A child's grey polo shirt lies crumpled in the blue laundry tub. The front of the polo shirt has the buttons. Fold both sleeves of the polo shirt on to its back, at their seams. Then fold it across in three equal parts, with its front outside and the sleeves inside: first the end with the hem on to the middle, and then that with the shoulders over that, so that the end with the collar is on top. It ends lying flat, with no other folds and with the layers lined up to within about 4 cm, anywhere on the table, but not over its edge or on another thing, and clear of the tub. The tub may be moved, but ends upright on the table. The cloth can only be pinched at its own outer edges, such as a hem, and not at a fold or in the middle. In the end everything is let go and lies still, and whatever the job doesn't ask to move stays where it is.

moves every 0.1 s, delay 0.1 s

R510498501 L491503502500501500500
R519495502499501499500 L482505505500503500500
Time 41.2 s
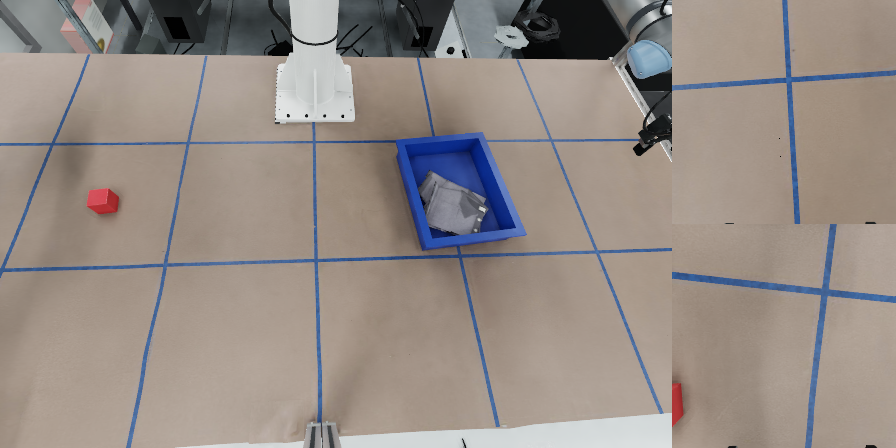C566 R305660336494599509401495485087 L694643363504599491400504501088

R542489504498502499485 L461512510501506500493
R561484506497503498485 L442517514501509500493
R580479508496504498473 L423523519502511500486
R594475509496505497473 L410526522502513501486
R603473511496505497471 L401529525503514501485
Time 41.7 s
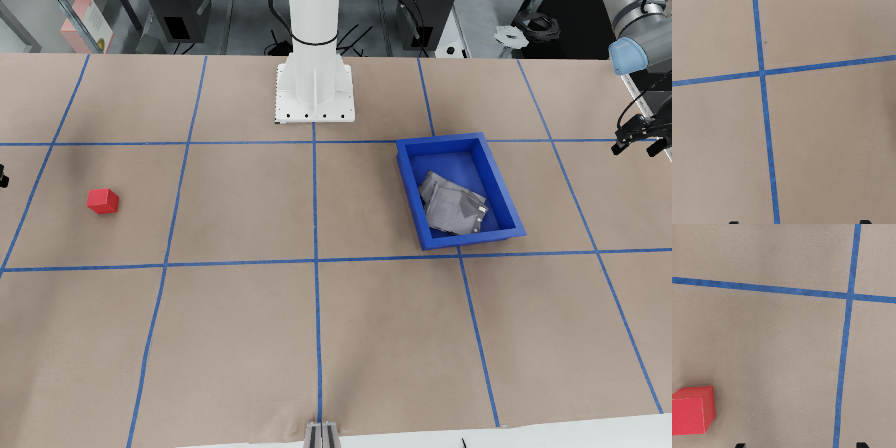C566 R319656337495600507401496487075 L681648366504600492400504507081

R607472511496506497476 L397530526503515501487
R606472511495505497473 L395531527503515501486
R603473510495505497477 L393531528502515501487
R587477509496504497481 L393531528502515501486
R571481508497504498485 L392531528502516501487
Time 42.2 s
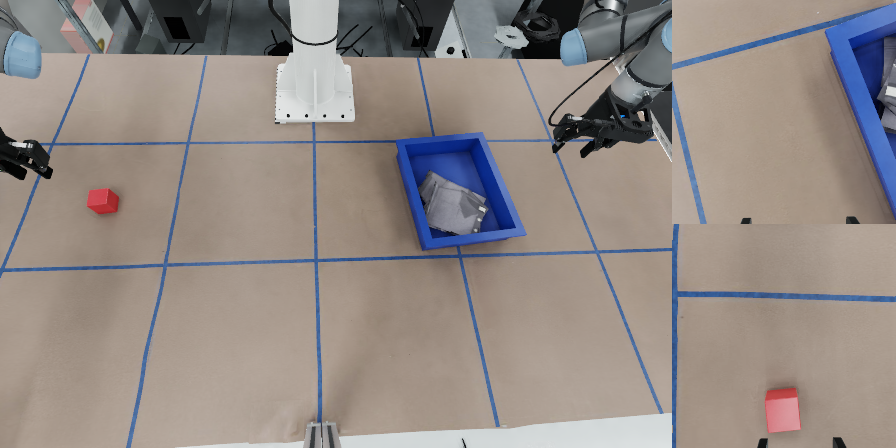C566 R349649340498600502400499493045 L651657373502600494403503522065

R548487506498502498492 L392531528503516501485
R530491504 L392531528503516501487
R516495502 L392531528503516501485
R508497501 L392531528503515501487
R504498500 L396530527502515501487
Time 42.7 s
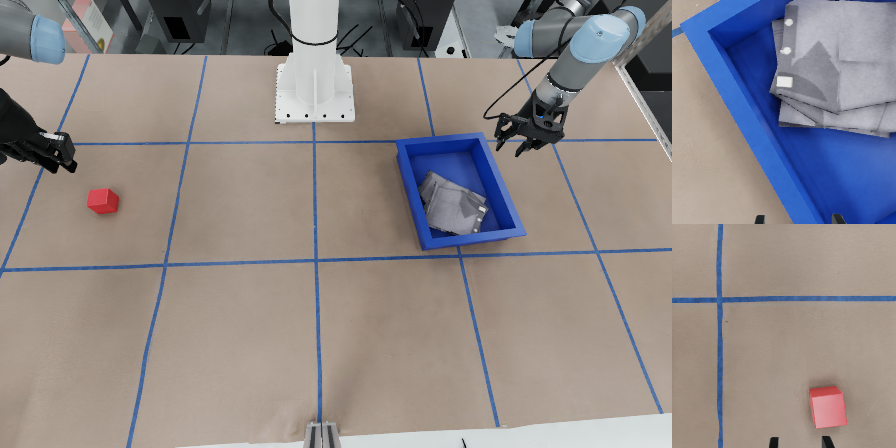C566 R363645342500600500400500495033 L619667381501600497408502538048

R503499500 L400528526502514501489
L416523522502512501491
L431519519502510501492
L454512513501506500500
L471508508501504500500
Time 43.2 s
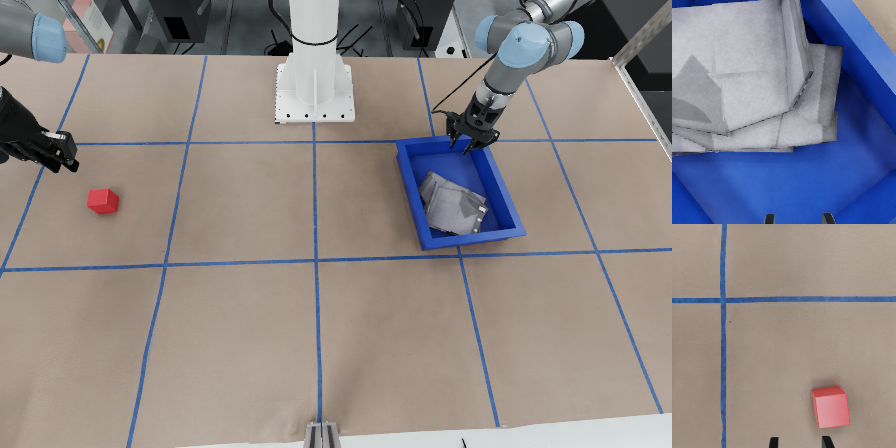C566 R365644342500600500400500495033 L592675388500600499414500550035

L485504504
L492502502
L496501501
L498501501
hold
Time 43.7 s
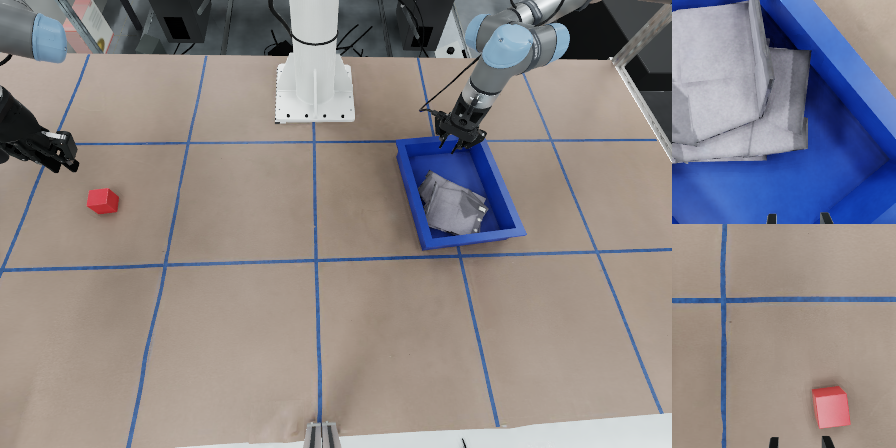C566 R365644342500600500400500495033 L587676389500600500415500552033

hold
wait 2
L498503493501500506500
L495505487502500511500
L489511472504500523500
L485516460506500532500
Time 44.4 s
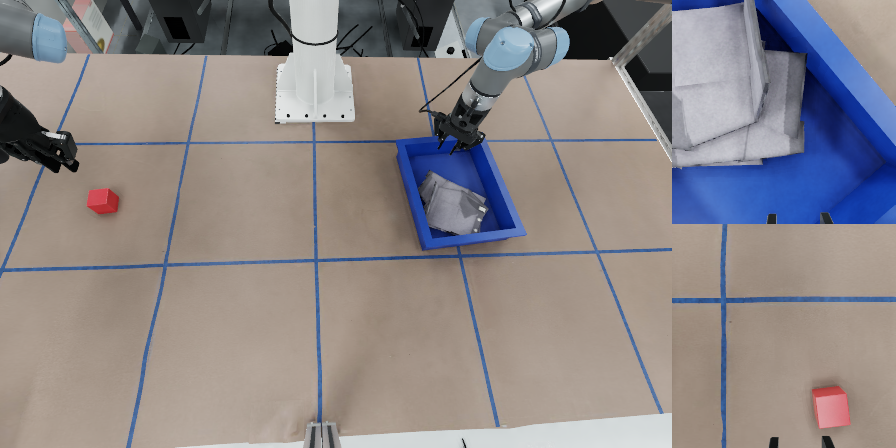C566 R365644342500600500400500495033 L586677388496600501415496553033

L482524462505500531500
L481531469504500526500
L483534480503500518500
L485535490502500510500
L489527495501500506500
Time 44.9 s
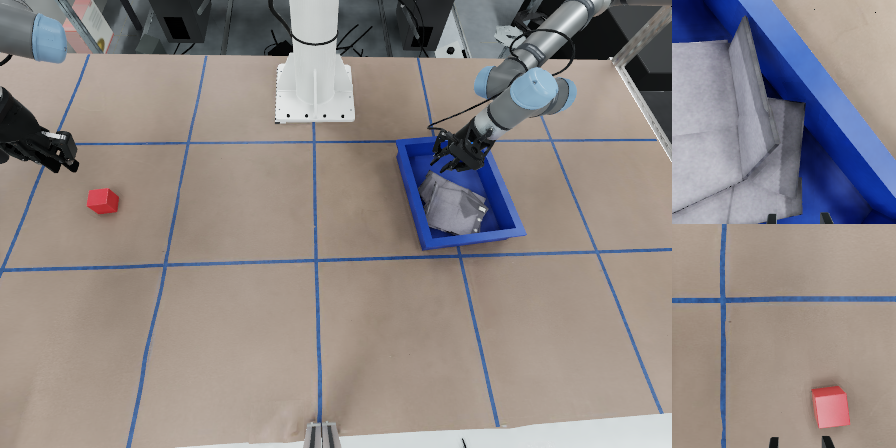C566 R364645342500600500400500495033 L580685379469595506419471552033

L493518498
L496510500500500501466
L498504500500500501466
L499502500500500500466
hold
